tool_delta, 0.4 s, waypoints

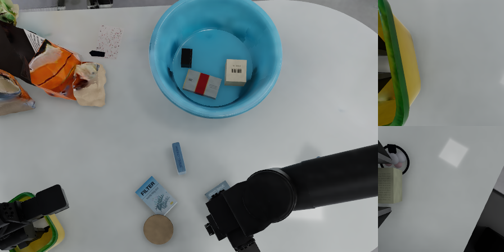R 88 819 31, 6 100 4, -88 8 -47, 59. L -350 802 15, 0 100 0, 43 0 -90, 21. Camera 848, 0 95 30, 100 0 0

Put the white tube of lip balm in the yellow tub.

R500501503500500500487 L500500503500500501515
